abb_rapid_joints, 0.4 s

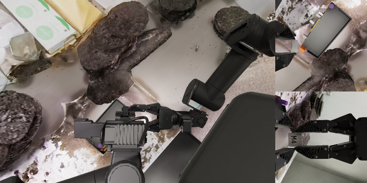R joints -47 -47 121 -102 -7 -28 -62, 303 -10 237, 72 70 5, 64 -68 35, 45. L joints -78 32 -111 -148 149 -72 67, 299 1 263, 28 -22 -93, 64 -69 35, 31. Camera 178 68 946, 22 -23 -95, -72 -69 0
T_ROB_R: MoveAbsJ [-46.5,-46.6,120.7,-102.0,-6.6,-27.9,-62.2], vmax, fine, tool0;
T_ROB_R: g_MoveTo 44.9;
T_ROB_L: MoveAbsJ [-77.9,31.7,-111.1,-147.6,148.6,-72.2,67.3], vmax, fine, tool0;
T_ROB_L: g_MoveTo 30.6;

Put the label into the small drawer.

T_ROB_R: MoveAbsJ [-45.8,-48.0,121.5,-102.5,-5.0,-28.6,-63.2], vmax, fine, tool0;
T_ROB_R: g_MoveTo 45.8;
T_ROB_L: g_MoveTo 0.0;
